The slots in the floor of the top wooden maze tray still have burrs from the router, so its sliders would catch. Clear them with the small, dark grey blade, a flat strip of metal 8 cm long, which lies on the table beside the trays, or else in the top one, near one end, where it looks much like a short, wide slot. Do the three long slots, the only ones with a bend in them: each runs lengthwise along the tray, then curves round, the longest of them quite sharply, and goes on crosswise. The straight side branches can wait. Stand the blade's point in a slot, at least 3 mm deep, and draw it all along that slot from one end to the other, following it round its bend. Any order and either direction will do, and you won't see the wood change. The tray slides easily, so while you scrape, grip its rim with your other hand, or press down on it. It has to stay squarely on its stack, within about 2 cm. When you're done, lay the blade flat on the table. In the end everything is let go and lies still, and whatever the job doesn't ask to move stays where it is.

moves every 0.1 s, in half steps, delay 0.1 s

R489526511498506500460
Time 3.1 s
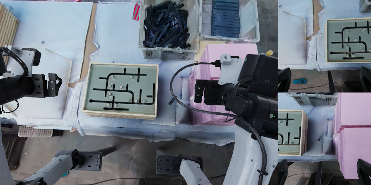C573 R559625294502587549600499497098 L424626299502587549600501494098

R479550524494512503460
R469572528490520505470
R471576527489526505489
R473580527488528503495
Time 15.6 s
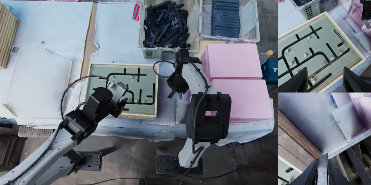C573 R545700314500600491577495437017 L483668298541571557581500441051

R430442508504502516490 L515522492498514502500
R425440496498502516490 L511504493500510500500
R409434496494502519490 L509502493500508500500
R399444495492502519490 L510500495500506498500
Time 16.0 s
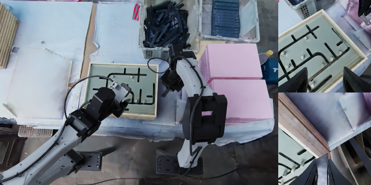C573 R534691313493599486577497436017 L485672298543572555578501438051

R396458491490502521490 L510500495500506498500
R398472485486502520490 L508502495
R398480483484504520490 L506502495
R396484483484504520490 L504502498
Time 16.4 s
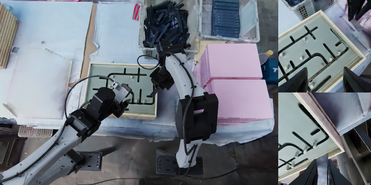C573 R521687312487597480577498437017 L485672298544572554577500436051

R400486483486504520490
R422486484490504517490
R432486485490504515490
R438484487489502513490
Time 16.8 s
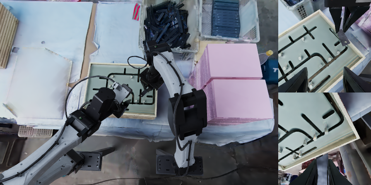C573 R508686310479594473576498435017 L486672297545572553576500435051

R440486486491500513490
R444488486493500513490
R452486487493500511490
R459486488495500509490
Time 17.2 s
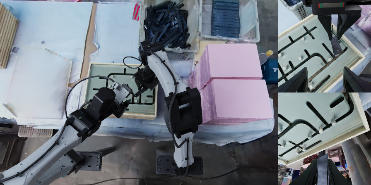C573 R502686309476592470576499435016 L486672297545572553576500435051

R463488490495500509490
R465488490495500509490
R465488490495500509490
R464488488495498509490
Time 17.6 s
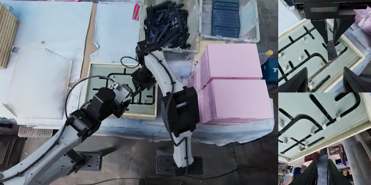C573 R499686309474591468576499434016 L486672297545572553576500435051

R469488489497498506490
R475488491499498506490
R481486492
R483486492
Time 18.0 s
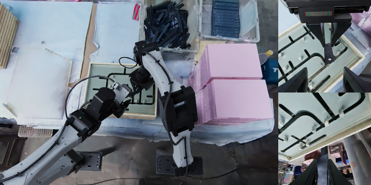C573 R497686308473590467576498434016 L486672297545572553576500435051

R483486492
R483488492
R485488494
R492488497
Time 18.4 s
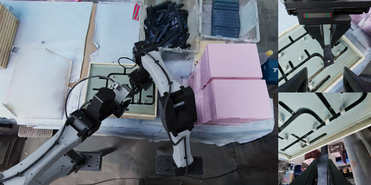C573 R495686308472590466576499435016 L486672297545572553576500435051

R496490498
R498492500
R500494500
R500494500
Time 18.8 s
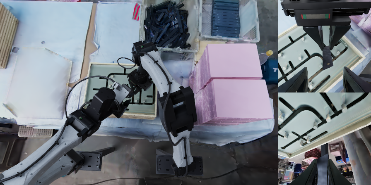C573 R494686307471590466576499435016 L486672297545572553576500435051

R500494500
R500494500
R500494500
R500494500
R500494500
R500494500
R500496500
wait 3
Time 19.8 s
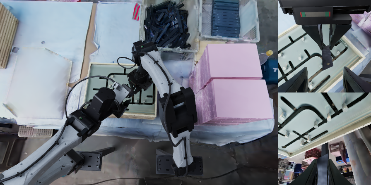C573 R494685307471590466576500435016 L486672297545572553576500435051

hold
L508504501498496502492
L515506504494492503492
L517510510494490503500
L512500519500490500500
L510492521504490498500
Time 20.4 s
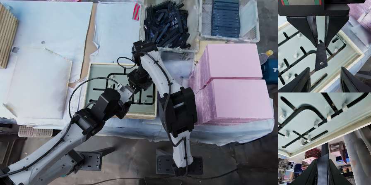C573 R494685307471590466576500435016 L488677296542576550577499436043

L510490521504492496500
L508494519504494498500
L508496519504496498500
L508496519
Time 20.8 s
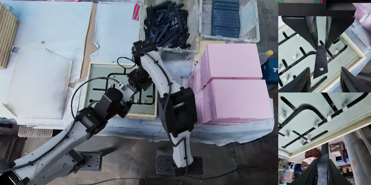C573 R494685307471590466576500435016 L489678298542575551578499437043

L505494513
L501492512
L501488510
L501488510
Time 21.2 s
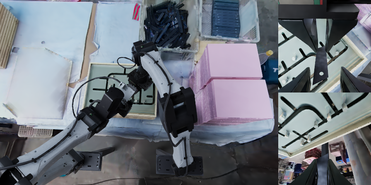C573 R494685307471590466576500435016 L490679299542575551578499437043

L501488510
L501488510
L501488510
L501488510
L501490508
L501492506
L500496502
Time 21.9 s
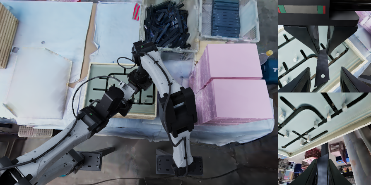C573 R494685307471590466576500435016 L490678300542574552578499438043

hold
hold
hold
L500500500500500500460
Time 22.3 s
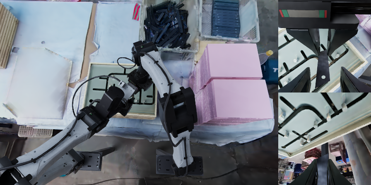C573 R494685307471590466576500435016 L490677300542574553579499438043

L500500500500500500460
L500500500500500500482
L502500498500500500485
L502500498498500498485
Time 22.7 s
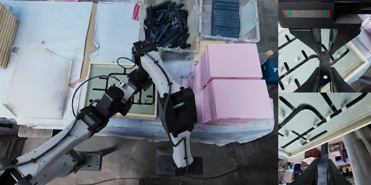C573 R494685307472590466576500435016 L490677300542574553579500439017

L502500498498500498485
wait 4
R500500500500502500527
R500500500500502500527
R500500500498500500520
hold
R498498504
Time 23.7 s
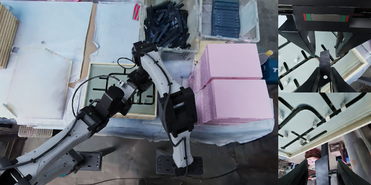C573 R495685307472590466576499434042 L490677300542574553580499440017

R498498504
R507480511
R514462517
R527462523502504504500
R541476524503508506500
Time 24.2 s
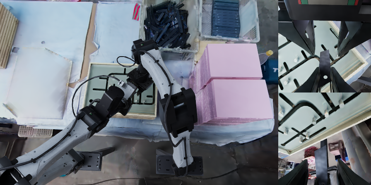C573 R495680307472590466576499435042 L490677300542574553580499440017

R566500515497520508500 L490506503494490499490
R579510507495526513500 L483508508488478497490
R564510499495522513500 L485506508487476495490
R557518510496524515500 L483502514487468493490
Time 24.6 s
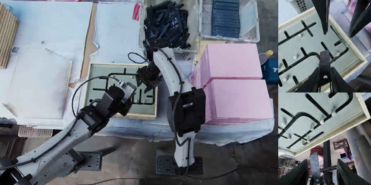C573 R505681309466588467568500427042 L489678299540576551581496442017

R557524522496528519500 L478502518483460492490
R542520516496524517500 L478502518487464493490
R534520535494526517500 L476502521489464493490
R518522554492528517500 L472504521487462493490
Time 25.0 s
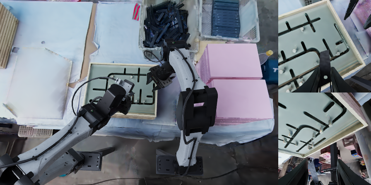C573 R515684314454585473556504417042 L488679300535579550589489455017

R509526565492528517500 L472504521487462495490
R508534578490530515500 L472504521487462495490
R507532584490532515500 L474504521487462493490
R506530592490534517500 L472504521487460493490
